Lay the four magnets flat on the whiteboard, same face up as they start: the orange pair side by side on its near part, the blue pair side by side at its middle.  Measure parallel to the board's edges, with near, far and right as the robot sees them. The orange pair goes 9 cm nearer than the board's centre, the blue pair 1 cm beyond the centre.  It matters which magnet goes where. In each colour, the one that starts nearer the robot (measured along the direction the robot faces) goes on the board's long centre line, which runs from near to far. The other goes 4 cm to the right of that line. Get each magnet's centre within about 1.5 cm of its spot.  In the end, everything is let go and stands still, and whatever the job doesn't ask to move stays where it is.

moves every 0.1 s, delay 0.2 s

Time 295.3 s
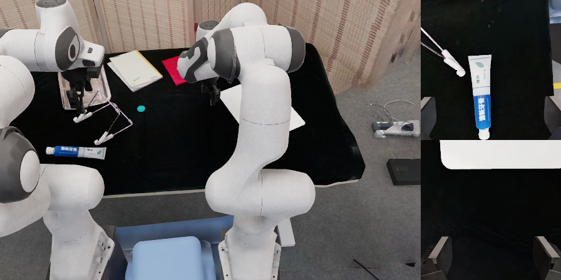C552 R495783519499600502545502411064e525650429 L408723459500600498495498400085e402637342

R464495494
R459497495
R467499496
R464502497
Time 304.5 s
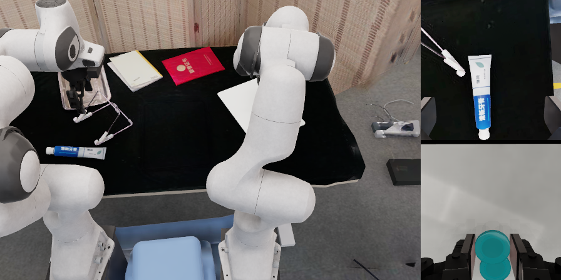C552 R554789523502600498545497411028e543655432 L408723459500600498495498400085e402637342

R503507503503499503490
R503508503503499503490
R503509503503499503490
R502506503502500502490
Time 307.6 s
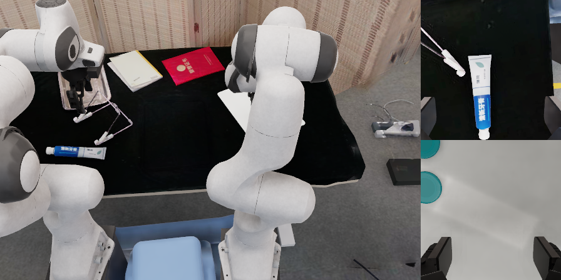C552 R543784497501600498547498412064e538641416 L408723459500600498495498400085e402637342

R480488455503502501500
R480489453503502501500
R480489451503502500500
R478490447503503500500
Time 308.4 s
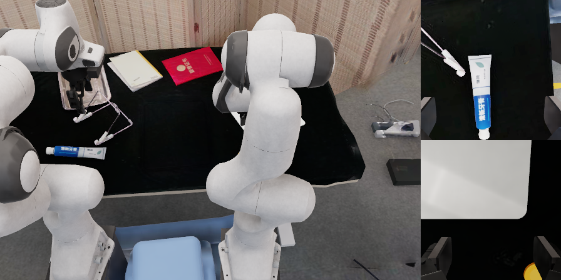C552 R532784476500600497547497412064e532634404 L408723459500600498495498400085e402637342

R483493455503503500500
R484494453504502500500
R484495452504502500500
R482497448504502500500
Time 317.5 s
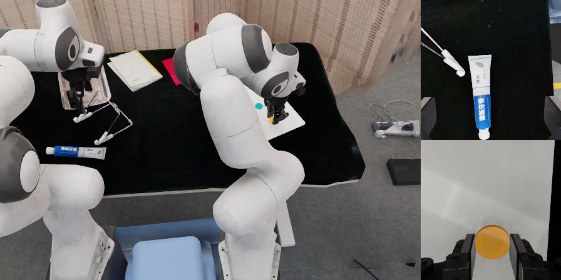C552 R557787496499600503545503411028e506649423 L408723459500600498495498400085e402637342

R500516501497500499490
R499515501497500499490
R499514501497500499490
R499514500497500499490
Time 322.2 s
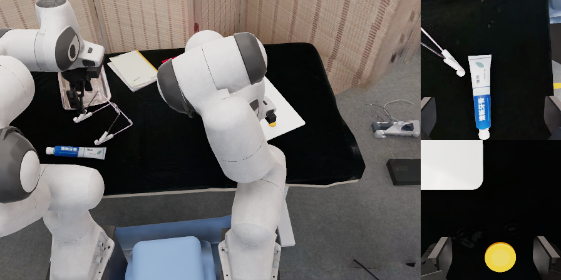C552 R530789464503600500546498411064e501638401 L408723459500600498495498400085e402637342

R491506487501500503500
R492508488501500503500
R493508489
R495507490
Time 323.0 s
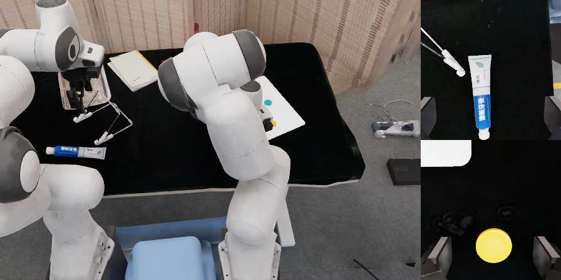C552 R527794461500600500544500410064e501639403 L408723459500600498495498400085e402637342

R499500495
R499500495
R499500495
R499500495
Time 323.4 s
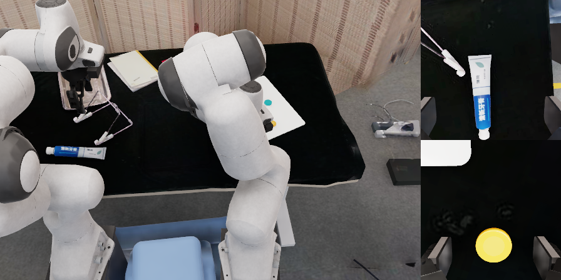C552 R527794461499600500545500410064e501639403 L408723459500600498495498400085e402637342

R499500495
R499500495
R498500495
R498500495
R498500497
R499499499
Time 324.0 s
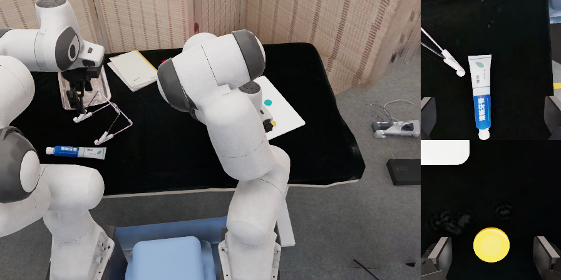C552 R527794460501600500546500411064e500639403 L408723459500600498495498400085e402637342

hold
hold
R499499499500500501460
R499500499500500501460
R499499499500500501460
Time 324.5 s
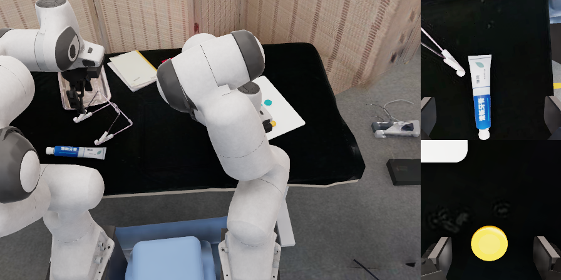C552 R527794459501600500546500411062e500639403 L408723459500600498495498400085e402637342

R499499499500500501460
R499499499500500501469
R499499499500500501473
R499490499500500501473
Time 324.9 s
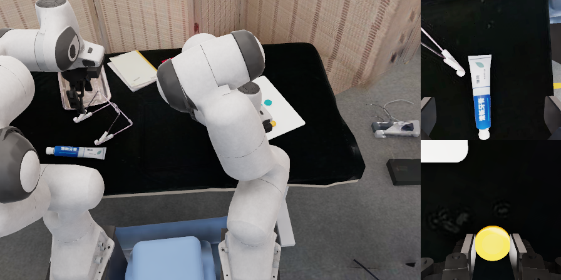C552 R527794460501600500546500411028e500639402 L408723459500600498495498400085e402637342

R499481499500500501473
R503474504
R502472508500501503490e523484475
R508478514499502505490e518490488
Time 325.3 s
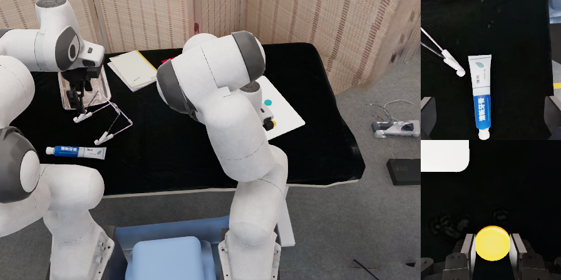C552 R530790461504600502547499412028e501638400 L408723459500600498495498400085e402637342

R516483521498502504490
R522487526497501503490
R528489533497500502490
R534491537497499501490
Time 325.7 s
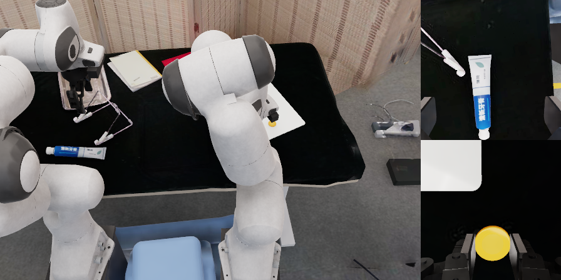C552 R533784466501600503545502411028e505636397 L408723459500600498495498400085e402637342

R538494538497499500490
R532497528496499499490
R533501527495499497490
R534504528495498497490
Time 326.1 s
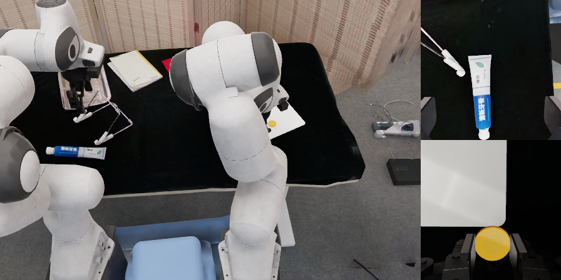C552 R541781477497600505545506411028e507637403 L408723459500600498495498400085e402637342

R537506532495498496490
R532506526495499497490
R533509528495500497490
R534512530496500498490
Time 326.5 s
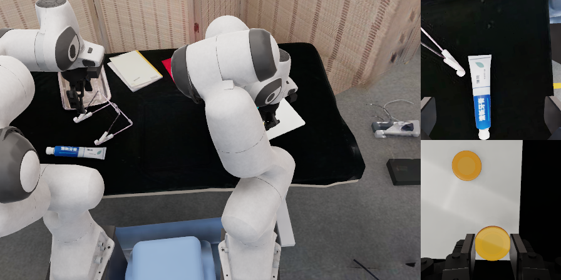C552 R549780485498600504546504411028e507640410 L408723459500600498495498400085e402637342

R535514533496500498490
R531514528496500498490
R529517525496500499490
R524519522497500499490
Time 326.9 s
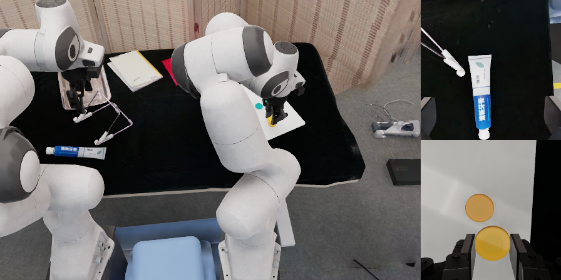C552 R557782493499600503546503411028e506645418 L408723459500600498495498400085e402637342

R522519520497500499490
R520518517497500499490
R518516515497500500490
R515512512
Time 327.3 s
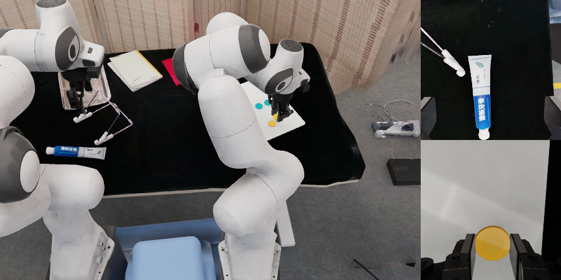C552 R562786498500600503546502411028e506650425 L408723459500600498495498400085e402637342

R512512510
R510512508
R509514507
R510515506
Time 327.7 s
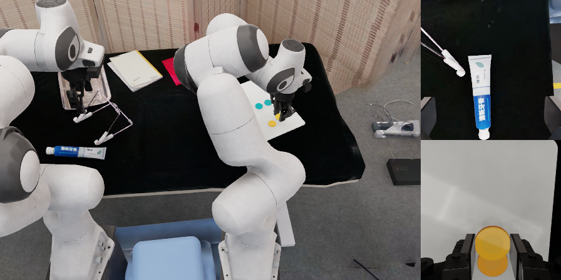C552 R564788500501600502547502412028e506653428 L408723459500600498495498400085e402637342

R511515506
R511513506
R510510506
R509507505
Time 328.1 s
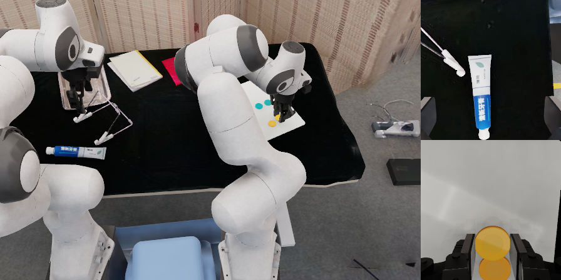C552 R564790500500600502547502412028e506655430 L408723459500600498495498400085e402637342

R508506505
R507505504
R507505504
R507505504
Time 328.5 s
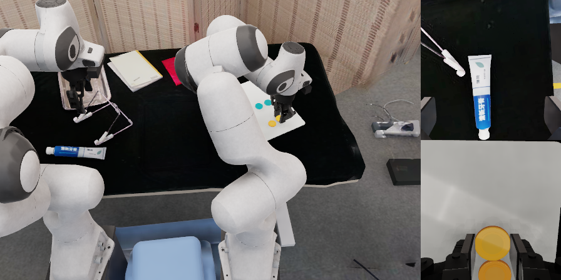C552 R564791501500600502547501412028e506656431 L408723459500600498495498400085e402637342

R507505504
R507505504
R507505504
R506504503
R504503502
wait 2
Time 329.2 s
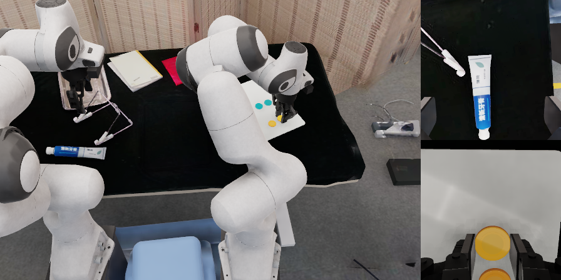C552 R566792501500600501546500411028e506658432 L408723459500600498495498400085e402637342

hold
hold
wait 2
R500500500500500500537
R500501500500500500537
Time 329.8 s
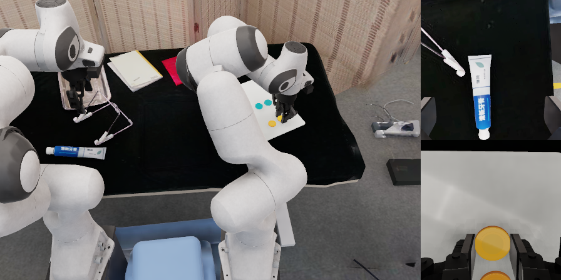C552 R566792502500600500547500411028e506658433 L408723459500600498495498400085e402637342

R500500500500500500537
R500500500500500500527
R500493500500500500515
R499485500
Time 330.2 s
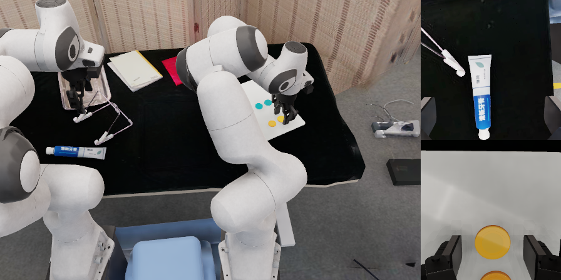C552 R566792502500600500546500411061e506658433 L408723459500600498495498400085e402637342

R496469501
R493454501
R483437503
R474427504
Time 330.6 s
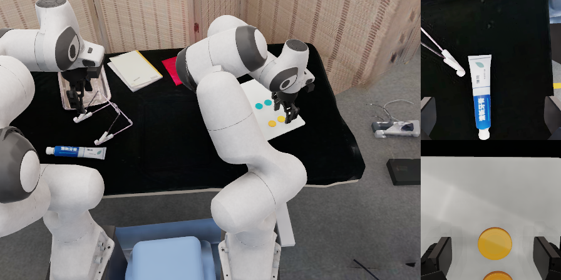C552 R567788503501600501547500412064e505656430 L408723459500600498495498400085e402637342

R468428503
R467434501
R474449496e503472464
R481462493e504479472
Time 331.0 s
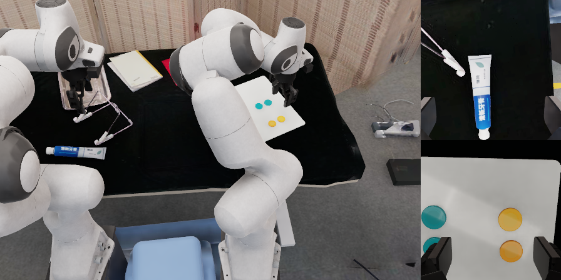C552 R561768508502600502548501412064e503650422 L408723459500600498495498400085e402637342

R490478490
R495490489497502500500
R498496488497502500500
R499498488497502500500
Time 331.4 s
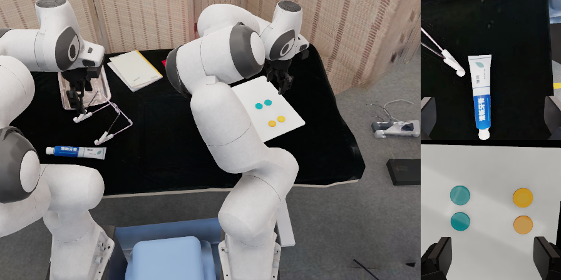C552 R557759510500600503548503412064e502646417 L408723459500600498495498400085e402637342

R499498488498502500500
R499498488498502500500
R499498488498502500500
R499498488498502500500
R499498488498502500500
R498498489
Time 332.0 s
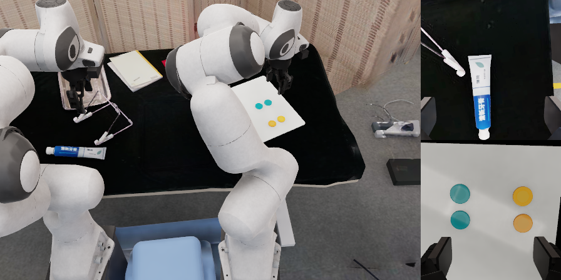C552 R557759509500600502548502412064e502646416 L408723459500600498495498400085e402637342

R496498491
R496498494
R497498497
hold
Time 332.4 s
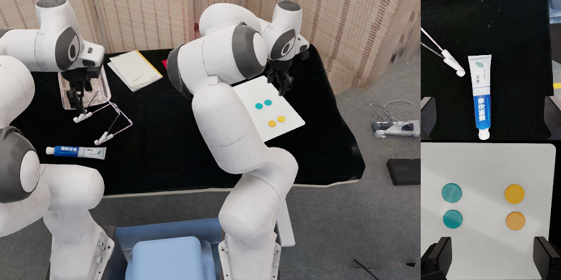C552 R557759507500600500546500411064e503644415 L408723459500600498495498400085e402637342

hold
R502501502
R502501502
R502502502
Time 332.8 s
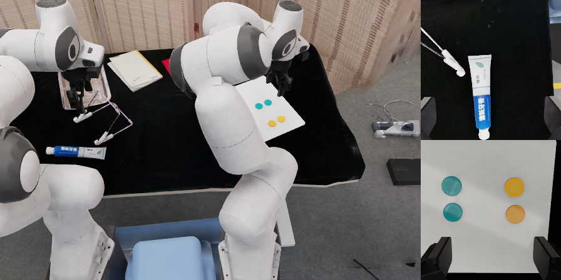C552 R556758506498600501546501411064e505643414 L408723459500600498495498400085e402637342

R502502502
R503501502
R503501502
R503501502
R503501503
R503501503
R503501503
R503501503
R503501503
R503501503
R503501503
R503501502
R502501502
R502502501
R502502501
R502502501
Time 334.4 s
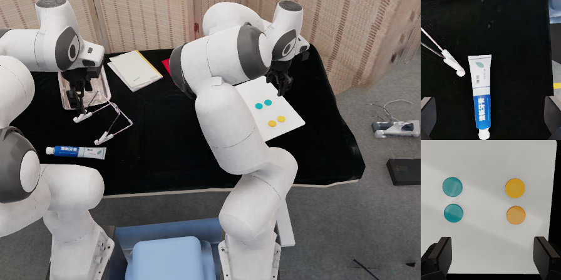C552 R556758506499600501546502411064e505643414 L408723459500600498495498400085e402637342

R502502501
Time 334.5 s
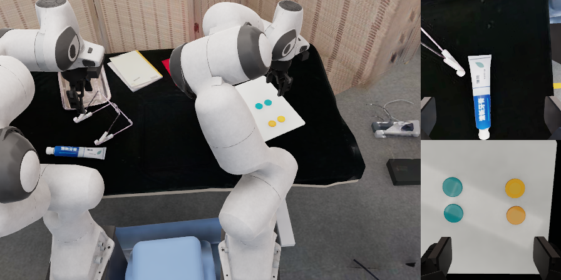C552 R556758506499600501546502411064e505643414 L408723459500600498495498400085e402637342

done
